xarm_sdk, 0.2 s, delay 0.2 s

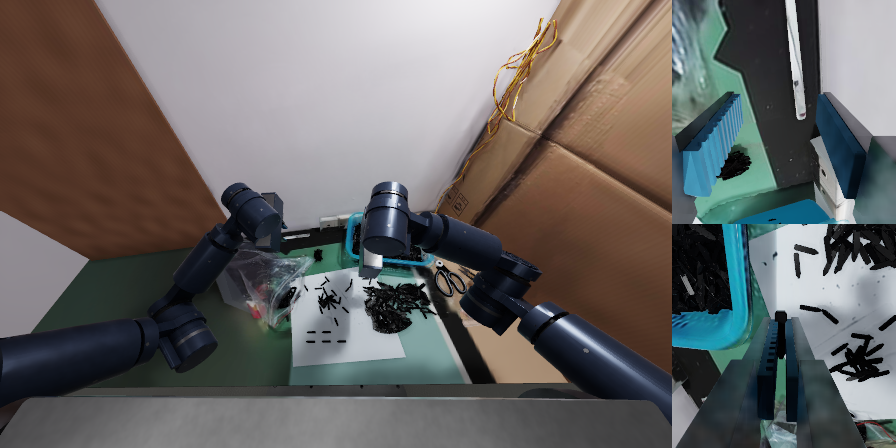R 469 -77 140, 15 4 -99, -98 10 -14, 4. L 588 183 107, 37 -8 -93, 93 0 37, 39. Base. Head 0 51. Camera 154 1 703, 62 0 -78, 0 -100 0
right.set_servo_cartesian([469.1, -77.5, 139.9, -171.7, 3.2, -95.3])
right.set_gripper_position(41)
left.set_servo_cartesian([587.7, 182.6, 107.3, 158.4, 4.4, 88.4])
left.set_gripper_position(364)
base.move(0.0, 0.0, 0.0)
head.move(0.0, 51.5)

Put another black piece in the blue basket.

right.set_servo_cartesian([483.0, -75.7, 135.0, -171.8, 4.2, -95.8])
right.set_gripper_position(0)
left.set_gripper_position(366)
base.move(-0.1, 0.0, 0.0)
head.move(0.0, 51.4)
